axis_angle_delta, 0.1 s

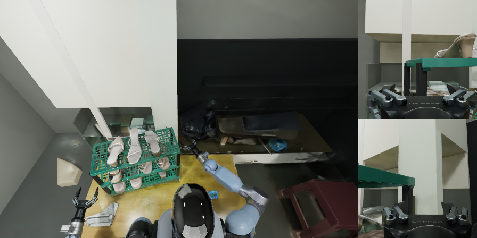R 648 -7 386, 74 65 19, 66 -75 0, 77. L 280 609 388, 99 -3 10, -3 -100 0, 103. Camera -99 44 1394, 69 -2 -72, -2 -100 0

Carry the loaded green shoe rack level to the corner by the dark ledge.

right position: 0.3 1.1 0.2; rotation: -0.58 0.81 -0.03 0.1; gripper: 7.6
left position: 0.5 -0.1 0.1; rotation: 0.00 0.01 1.00 0.4; gripper: 9.7
